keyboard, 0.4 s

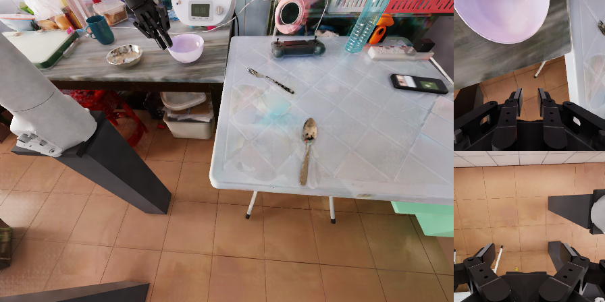R -212 142 -167, -5 100 2, -99 -5 11, 85. L -216 299 624, 34 93 -14, 89 -37 -28, 22. Camera 441, -3 84 54, 100 3 0

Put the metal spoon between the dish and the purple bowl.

L> d50 r1 s33 i1 j2
